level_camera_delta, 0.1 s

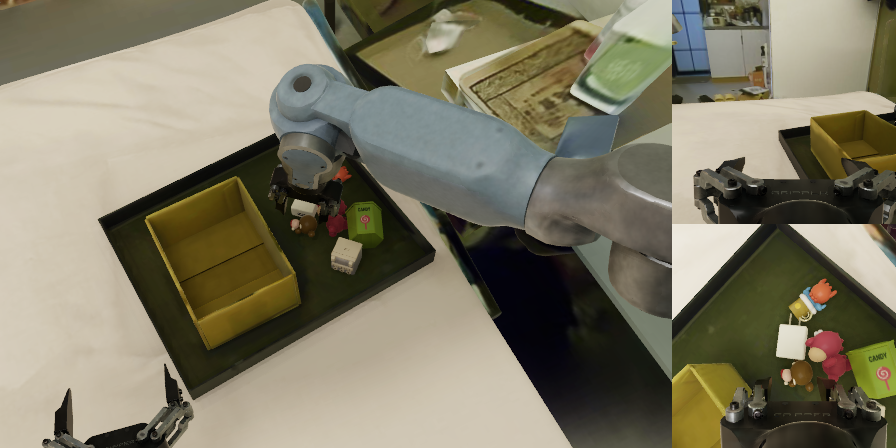R -48 825 548, -10 97 21, 97 14 -21, 50. L -243 735 273, -27 29 92, 96 1 28, 104. Camera 892, 0 84 54, 100 0 0

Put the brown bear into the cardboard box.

R500524505500501499501
